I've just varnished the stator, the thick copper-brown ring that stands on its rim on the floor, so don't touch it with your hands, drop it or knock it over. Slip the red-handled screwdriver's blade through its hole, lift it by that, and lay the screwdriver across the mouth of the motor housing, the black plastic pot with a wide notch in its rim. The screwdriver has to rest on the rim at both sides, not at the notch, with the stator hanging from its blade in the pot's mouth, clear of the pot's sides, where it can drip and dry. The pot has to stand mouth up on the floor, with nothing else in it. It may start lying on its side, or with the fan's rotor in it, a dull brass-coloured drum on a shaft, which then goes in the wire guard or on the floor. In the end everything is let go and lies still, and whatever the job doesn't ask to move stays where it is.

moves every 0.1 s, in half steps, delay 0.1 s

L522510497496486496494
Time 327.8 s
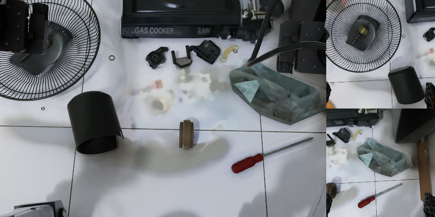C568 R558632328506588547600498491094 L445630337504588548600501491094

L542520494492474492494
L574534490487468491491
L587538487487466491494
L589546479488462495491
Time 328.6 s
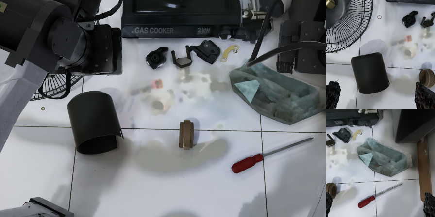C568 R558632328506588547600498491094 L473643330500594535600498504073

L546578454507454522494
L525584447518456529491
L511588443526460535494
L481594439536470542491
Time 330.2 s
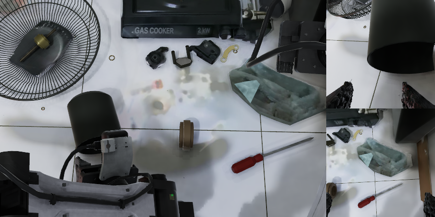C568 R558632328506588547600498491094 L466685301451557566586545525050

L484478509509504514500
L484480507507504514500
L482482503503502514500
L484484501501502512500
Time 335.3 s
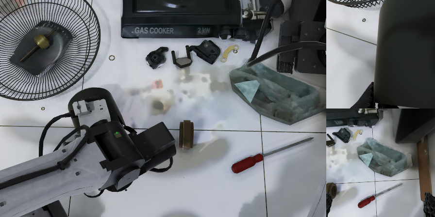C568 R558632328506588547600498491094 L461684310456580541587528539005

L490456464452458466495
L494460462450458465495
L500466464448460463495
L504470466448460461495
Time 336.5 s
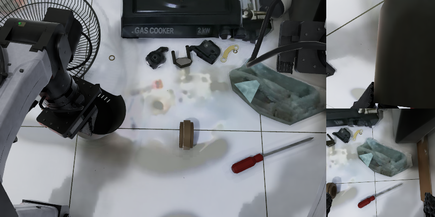C568 R558632328506588547600498491094 L466679311523595481551505586005

L514484493480470457495
L512488495480470459495
L512502491480476467495
L511516485483484475495
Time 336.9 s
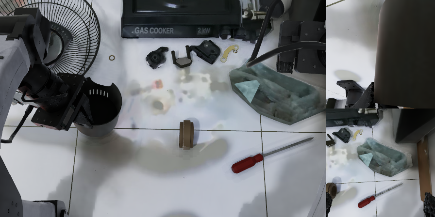C568 R558632328506588547600498491094 L467679314547586482533502594005

L511522479487492483495
L507522482489498489495
L505518482492500492495
L505518482492500494495
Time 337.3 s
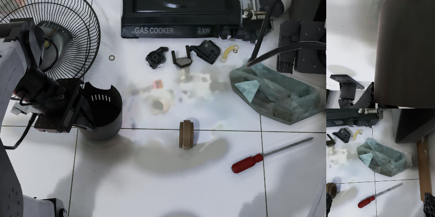C568 R558632328506588547600498491094 L468683314553583481530503595005

L501516480492500498495
L499514480492502500495
L495514480492504502495
L493514480492504504495
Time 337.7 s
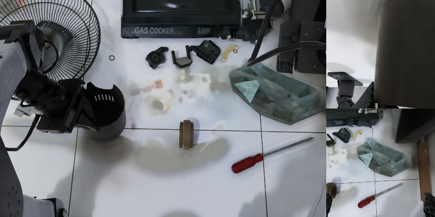C568 R558632328506588547600498491094 L469683314556581481529502596005

L493514480492504504495
L493514480492504504495
L493514480492502504495
L493514480492502504495
L493512480492502504495
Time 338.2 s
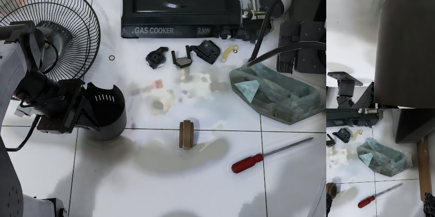C568 R558632328506588547600498491094 L469683314557580482529502596005

L493512480492504506495
L493512480492504506495
L491512480492504506495
L491512480492504506495
L493512480492504506495
L493512480492504506495
L496506496488502505495
L501500512486500501495
L501500510486500503531
L496500506490500505531
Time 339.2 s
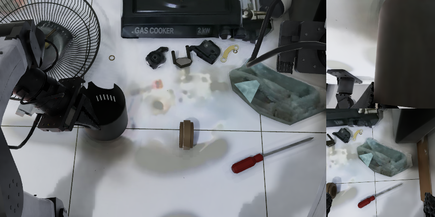C568 R558632328506588547600498491094 L470684315558579479528504596009

L496496498494500504521
L498490494494500504500
L498488492494500504500
L498488492494500504500
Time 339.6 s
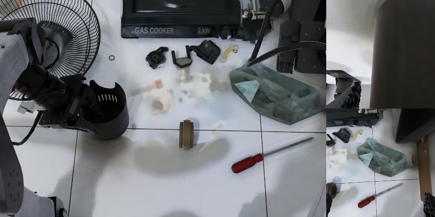C568 R558632328506588547600498491094 L469685316558579479528505596035

R500522492501526510493 L484468495496502504500
R497542484501550520493 L474450497
R490580464500576530482 L466424502520510503500
R484594455502590534485 L462408502542518502500
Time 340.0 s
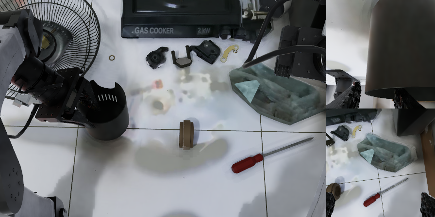C568 R557641325506591542596506474081 L467679319556581482529502596035

R479612445502600536477 L463400522568544502500
R481620447502608536484 L464394548586566504500
R483626451502602534477 L463398566595584509520
R486626455502596530484 L460406570597592513520
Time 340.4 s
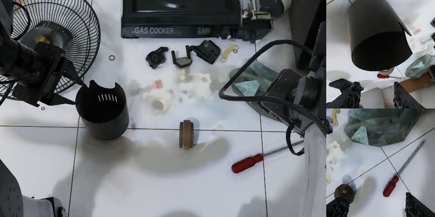C568 R552663312505595532572519433051 L461663329552585504550466580044

R492616470503574520488 L457408566595592521530
R497606484505554512495 L457410566593592525520
R504582498506534504500 L463416558586582528529
R506564504506520500500 L467420552578574528520
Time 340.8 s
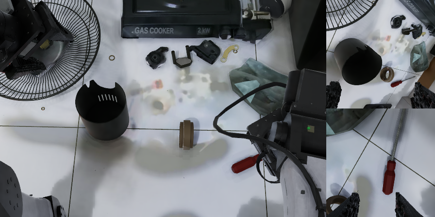C568 R549684305503597525546521414038 L454648341547585524579447531083

R509530512508510496500 L476438537559556523510
R509510514508506496500 L484450531547544516500
R509498512508504494500 L493470516530530508500
R506498506504504494500 L499482512518520501500
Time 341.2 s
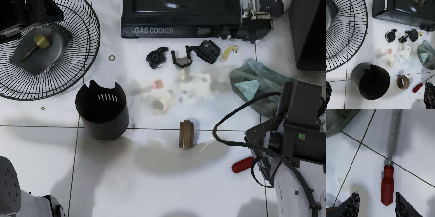C568 R550688306504596528543524413038 L450640347544583534588453501093

R506500500502504496500 L500488508512512499500
R506500498 L502488508510508497500
R506502498 L502486506510506495500
R504502498 L502486506510506495500
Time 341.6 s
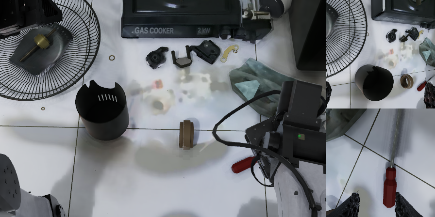C568 R550688307505596529542524413038 L450640347544583533589454497093

L500488506508504498500
L500492504506502498500
L500496504
hold
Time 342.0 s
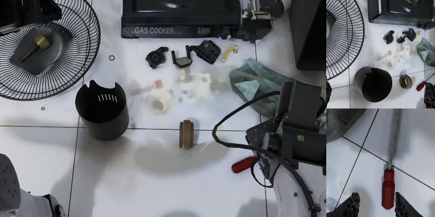C568 R551688306506596529542523412038 L450639347546581535588452494093

hold
hold
hold
R498522504494498500500
R499544510488496503500
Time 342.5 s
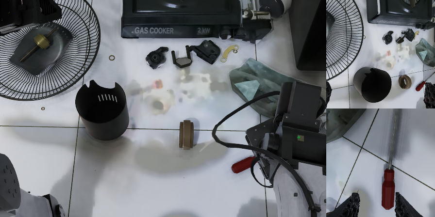C568 R551688306506596529542524412038 L451639347547581535588452494093

R498562508478496503500
R498568506472498505500
R498558506470498506500
R500546504472498505500
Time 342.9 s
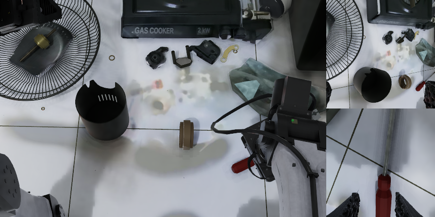C568 R550699306503599514543511410038 L451639347547581535588452494093

R500532504476500505500
R502520508482500503500
R503510512488500503500
R503508512490500503500
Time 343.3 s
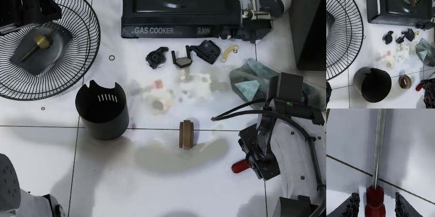C568 R550705305501600502542501409038 L451639347547581535588452494093

R502502508492500502500
R500498508
R500498506496500502462
R500498506496500502462
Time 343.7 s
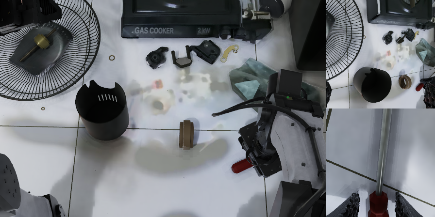C568 R550706306501600500542500409028 L451639347547581535588452494093

R500498506496500502484
R500498506496500502484
R500498504496500502484
hold
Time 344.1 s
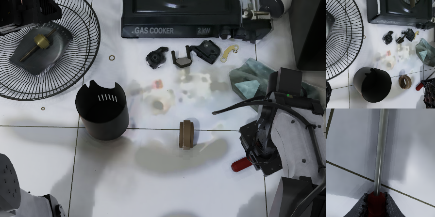C568 R550706306501600499542499409017 L451639347547581535588452494093

hold
hold
hold
hold
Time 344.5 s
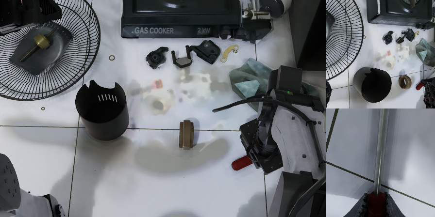C568 R550706307500600498542498409017 L451639347547581535588452494093

hold
R498498496
R498498496
R496498496
R496500496
R498500496
hold
R498472496500484500490
R498446494498470500490
R504434500502434498490
R510436501504402496490
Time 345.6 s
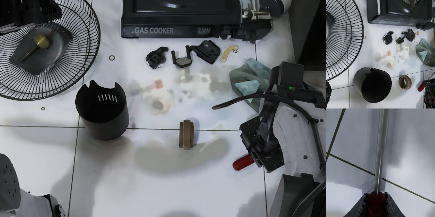C568 R550700308500600499552499415017 L450639347547581535588452494093

R514452497501372490490
R520464499499352486490
R526472507499342476490
R533478514498338470490
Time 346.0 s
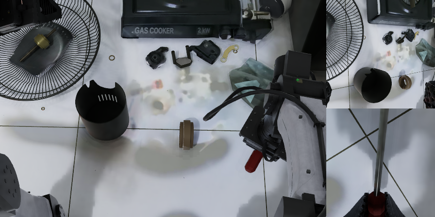C568 R551694309502600501593498463017 L450639347547581535588452494093

R533486520504338460490
R529490527510336453490
R524498531521336451490
R520510531525338449490
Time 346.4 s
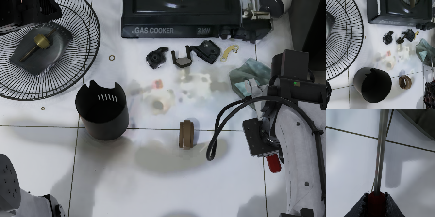C568 R553693310513599511591484539017 L450639347547581535588452494093

R518516531533348450490
R518516539544356454490
R518512543548374461490
R514508547548388469490
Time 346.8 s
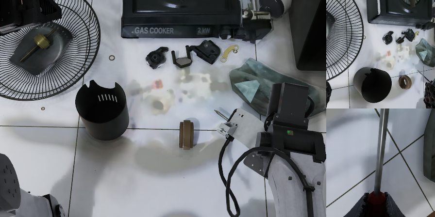C568 R555697308515593533543464583017 L450639347547581535588452494093

R512510547545414480490
R514512539541434488490
R490504539536450490490
R466494542532458490490
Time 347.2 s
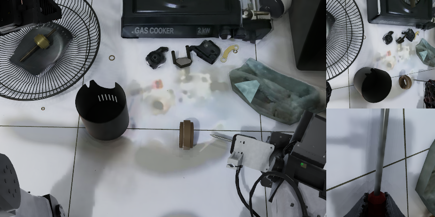C568 R558702308506588547516453587017 L450639347547581535588452494093

R464486542526468493490
R480486535522480495490
R495490526518490495490
R497490524518494495490
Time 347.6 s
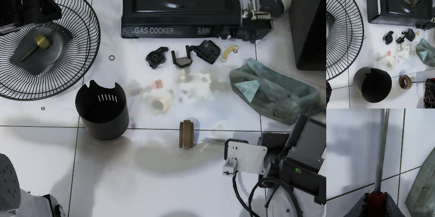C568 R554701310502586551505449586017 L450639347547581535588452494093

R497492524516494497490
R497492522516494497490
R499492520514496497490
R501492518512496497490
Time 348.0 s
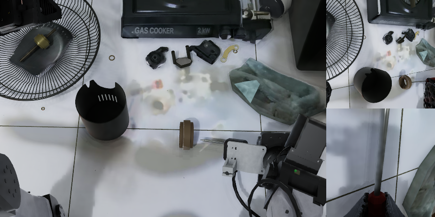C568 R553701311502584554504446584017 L450639347547581535588452494093

R501490516510498497490
R503494510506498498490
R500498504
hold
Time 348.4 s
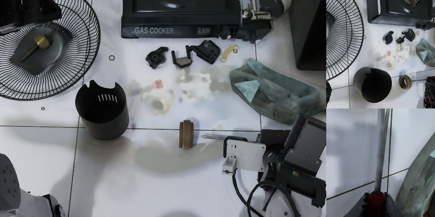C568 R553700313502582557502443582017 L450639347547581535588452494093

hold
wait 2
R494500498498504502490
R486498501498506502490
R478498501498508502490
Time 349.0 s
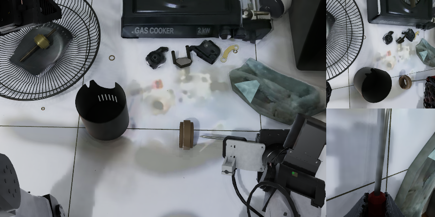C568 R551700314500581558500442581017 L450639347547581535588452494093

R478502499498512500490
R484504495496514500490
R488508495494516500490
R490506497496518498490
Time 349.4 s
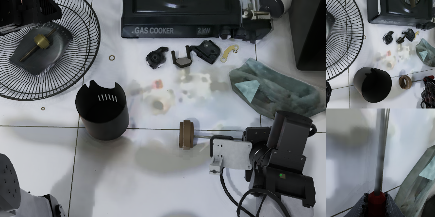C568 R545699315497581559499441581017 L450639347547581535588452494093

R488506497496518498490
R486506499496518498490
R488502501498518498490
R488502503498518498490
